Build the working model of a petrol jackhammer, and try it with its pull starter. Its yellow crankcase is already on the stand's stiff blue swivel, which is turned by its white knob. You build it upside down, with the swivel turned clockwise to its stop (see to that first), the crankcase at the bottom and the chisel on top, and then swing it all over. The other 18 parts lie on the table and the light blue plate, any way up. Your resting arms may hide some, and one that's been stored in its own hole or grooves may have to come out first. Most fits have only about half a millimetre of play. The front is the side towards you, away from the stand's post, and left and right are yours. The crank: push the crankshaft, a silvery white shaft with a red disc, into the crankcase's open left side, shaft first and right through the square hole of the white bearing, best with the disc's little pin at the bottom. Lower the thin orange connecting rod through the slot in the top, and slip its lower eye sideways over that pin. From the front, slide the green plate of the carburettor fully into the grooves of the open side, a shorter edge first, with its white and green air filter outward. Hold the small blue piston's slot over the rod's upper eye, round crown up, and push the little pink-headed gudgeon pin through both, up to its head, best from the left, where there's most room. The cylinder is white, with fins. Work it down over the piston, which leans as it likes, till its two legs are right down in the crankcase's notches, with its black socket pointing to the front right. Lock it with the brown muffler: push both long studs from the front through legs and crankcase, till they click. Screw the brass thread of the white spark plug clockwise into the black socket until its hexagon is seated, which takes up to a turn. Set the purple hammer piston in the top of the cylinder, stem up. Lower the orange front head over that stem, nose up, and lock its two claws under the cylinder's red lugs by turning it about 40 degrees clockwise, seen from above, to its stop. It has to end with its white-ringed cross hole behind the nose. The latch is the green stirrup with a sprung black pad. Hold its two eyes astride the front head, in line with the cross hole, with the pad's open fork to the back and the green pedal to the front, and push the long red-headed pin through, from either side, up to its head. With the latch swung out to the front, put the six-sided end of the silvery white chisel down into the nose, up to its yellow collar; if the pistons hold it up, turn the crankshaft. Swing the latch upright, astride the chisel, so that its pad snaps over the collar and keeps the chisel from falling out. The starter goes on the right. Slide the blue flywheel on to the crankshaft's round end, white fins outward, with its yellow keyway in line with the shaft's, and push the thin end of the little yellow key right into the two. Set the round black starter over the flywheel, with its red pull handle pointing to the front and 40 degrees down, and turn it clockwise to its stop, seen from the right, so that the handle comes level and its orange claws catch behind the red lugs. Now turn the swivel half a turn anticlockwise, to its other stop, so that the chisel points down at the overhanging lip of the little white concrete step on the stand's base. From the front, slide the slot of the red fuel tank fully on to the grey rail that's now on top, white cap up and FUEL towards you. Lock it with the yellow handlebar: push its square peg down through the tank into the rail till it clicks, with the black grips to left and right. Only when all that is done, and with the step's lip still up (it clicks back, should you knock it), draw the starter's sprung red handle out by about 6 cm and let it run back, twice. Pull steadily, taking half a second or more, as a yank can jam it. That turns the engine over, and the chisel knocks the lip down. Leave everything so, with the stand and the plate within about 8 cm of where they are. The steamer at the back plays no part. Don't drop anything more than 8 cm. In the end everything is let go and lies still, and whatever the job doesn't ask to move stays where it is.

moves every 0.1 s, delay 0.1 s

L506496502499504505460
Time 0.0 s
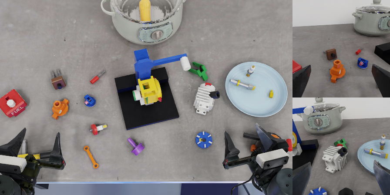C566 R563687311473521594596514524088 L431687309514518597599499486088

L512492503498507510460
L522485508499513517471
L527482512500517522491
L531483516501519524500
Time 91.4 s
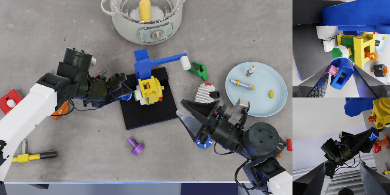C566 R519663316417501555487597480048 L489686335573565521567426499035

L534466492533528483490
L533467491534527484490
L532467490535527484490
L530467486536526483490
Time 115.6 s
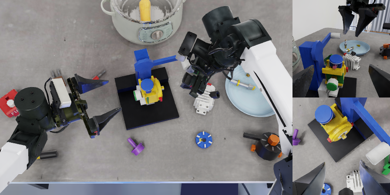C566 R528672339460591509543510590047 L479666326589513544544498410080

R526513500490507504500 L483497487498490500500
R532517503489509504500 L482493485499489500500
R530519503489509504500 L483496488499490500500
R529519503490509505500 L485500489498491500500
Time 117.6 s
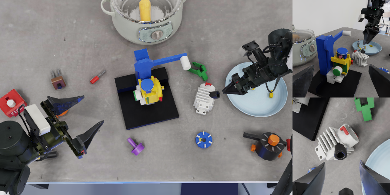C566 R560698344443582500569548554047 L468664316578512561562497421080

R497502498
R497500498
R497499497
R497499497
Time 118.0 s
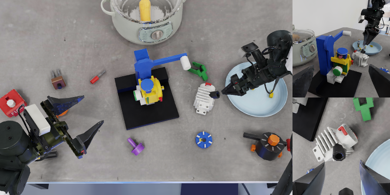C566 R560698344443582500570548553047 L468664316578512561562497421080

R498499497
R498499497
R498499498
hold
hold
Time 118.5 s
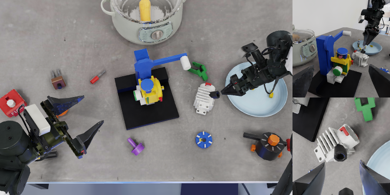C566 R559698344442582500569549553047 L468664316578512561562497421080

hold
R495507499
R491512499499500500500
R489513500
R493509501
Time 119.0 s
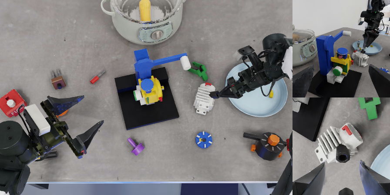C566 R557701343442581499569550553047 L468664316578512561562497421080

R495508501
R496508501
R495508501
R495508501
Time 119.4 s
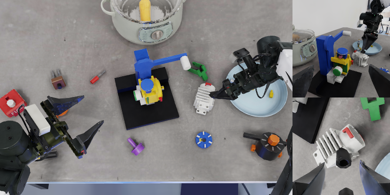C566 R555704343442581499569550553047 L468664316578512561562497421080

R497506501
R497506501
R496506501
R496505501
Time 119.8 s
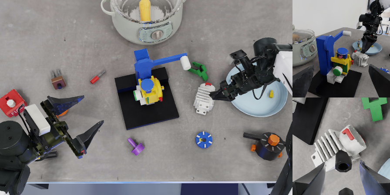C566 R554706343442581499569550553047 L468664316578512561562497421080

R498503501
hold
R500502500499500500460
R500502500499500500460
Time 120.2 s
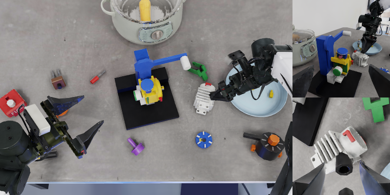C566 R553706343442581499569550553034 L468664316578512561562497421080

R500501500499500500466
R501500501500500500478
R501500501500500500477
R501500500500500500477
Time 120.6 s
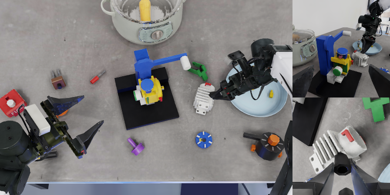C566 R553707343442581498569550552023 L468664316578512561562497421080

R501500500
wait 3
R499485499501499499490
R498471498502499499490
R489459486509494498490
R480456475516489496490
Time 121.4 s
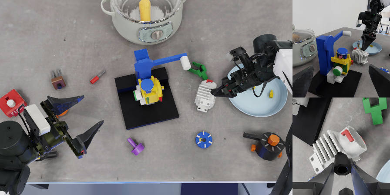C566 R553701343443582500569547555023 L468664316578512561562497421080

R475460468523485494490
R476465468527484494490
R477467479531485494490
R476466488534485495490
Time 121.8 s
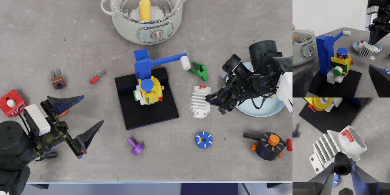C566 R543684329448584516558521579023 L468664316578512561562497421080

R476461500536485497490
R475456507537485498490
R472455513538487499490
R469456515538488500490
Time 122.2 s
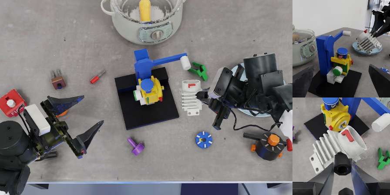C566 R535672329445575538543487589023 L468664316578512561562497421080

R464463519538490503490
R459469522538490505490
R458477520536492507490
R458480517535494509490
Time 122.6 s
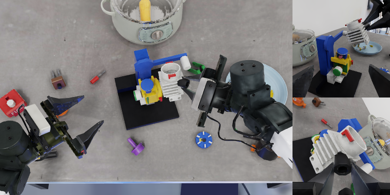C566 R522663334436552557531451581023 L468664316578512561562497421080

R465486509530496510490
R471487503526497511490
R485494502517499508490
R494500502510500505490
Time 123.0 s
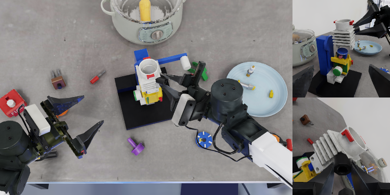C566 R509664336428528564531431565023 L468664316578512561562497421080

R500498503505501503490
R500494502503501503490
R500491501503501503490
R501492501503501502490
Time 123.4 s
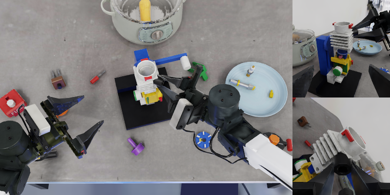C566 R508665336427524565532429562023 L468664316578512561562497421080

R501493501503501502490
R500493501502501502490
R500494501
R500496500
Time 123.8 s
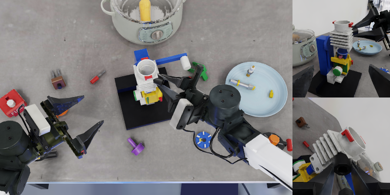C566 R509665336428522565533428561023 L468664316578512561562497421080

R500496500
R500498500
hold
hold
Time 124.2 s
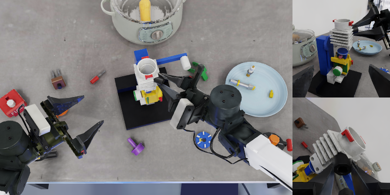C566 R509664336428521566534428561023 L468664316578512561562497421080

R499501498504500500490
R498503495508499500490
R499504494510499500490
R500505497506500500490
R500504500503500500490
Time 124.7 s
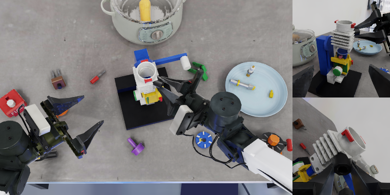C566 R508665335427515567534424555023 L468664316578512561562497421080

R500507501
R501509501
R501510501
R501509501
